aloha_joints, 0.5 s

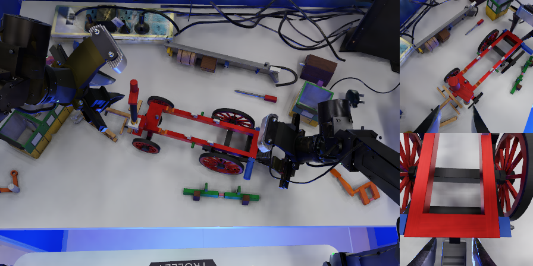R joints 1 88 40 -21 -43 -66, 281 -184 47, 22 68 -70, 96 -29 1, 37. L joints -19 81 81 -51 27 33, 326 112 255, 34 -62 -71, -87 -49 0, 32. Camera -4 10 856, 38 -7 -92, -4 -100 6
[-0.333, 1.417, 1.406, -0.889, 0.478, 0.576, 0.37, 0.012, 1.539, 0.695, -0.368, -0.753, -1.145, 0.43]

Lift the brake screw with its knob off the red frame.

[-0.333, 1.417, 1.406, -0.889, 0.478, 0.576, 0.36, 0.010, 1.547, 0.690, -0.362, -0.741, -1.133, 0.43]
